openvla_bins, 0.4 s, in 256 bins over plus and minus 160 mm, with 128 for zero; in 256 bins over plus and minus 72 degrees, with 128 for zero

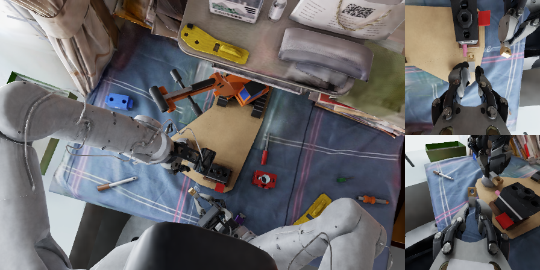R -12 187 1114, -69 -64 35, 71 -70 11, 13. L -43 85 1104, 42 31 85, -37 92 -15, 13. Camera 1192, 0 -16 -99

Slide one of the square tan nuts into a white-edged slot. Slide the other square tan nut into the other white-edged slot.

128 128 128 128 128 128 0 137 130 131 128 127 125 0
